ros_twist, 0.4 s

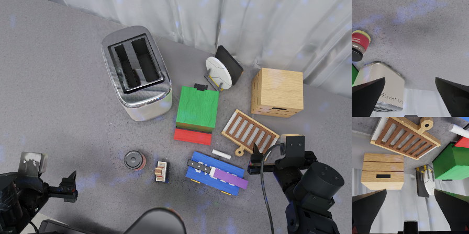R 399 -221 164, 71 28 -64, -33 94 5, 83. L 177 297 189, 55 10 -83, -18 98 0, 83. Camera 245 5 797, 25 7 -97, 27 -96 0

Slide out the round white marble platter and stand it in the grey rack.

right_twist: {linear: {x: -0.119, y: -0.087, z: 0.016}, angular: {x: -0.06, y: 0.20, z: -0.42}}
right_gripper: {position: 0.083}
left_twist: {linear: {x: 0.000, y: 0.000, z: 0.000}, angular: {x: 0.00, y: 0.00, z: 0.00}}
left_gripper: {position: 0.083}
